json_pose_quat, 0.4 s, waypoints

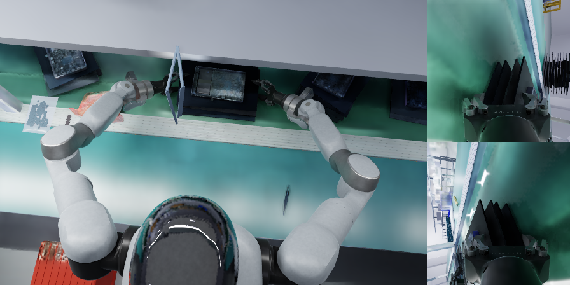R 691 -154 14, 55 68 -49, -31 -38 -87, 79. L 693 147 14, 56 -68 -48, 31 -37 88, 78. Camera 13 -27 1228, 32 2 -95, 10 -100 1
{"right": {"position": [0.691, -0.154, 0.014], "rotation": [0.477, -0.812, 0.289, -0.171], "gripper": 0.079}, "left": {"position": [0.693, 0.147, 0.014], "rotation": [0.479, 0.811, 0.290, 0.172], "gripper": 0.078}}

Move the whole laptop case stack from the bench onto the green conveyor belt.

{"right": {"position": [0.692, -0.147, 0.020], "rotation": [0.482, -0.811, 0.285, -0.169], "gripper": 0.092}, "left": {"position": [0.692, 0.142, 0.018], "rotation": [0.485, 0.810, 0.285, 0.167], "gripper": 0.092}}
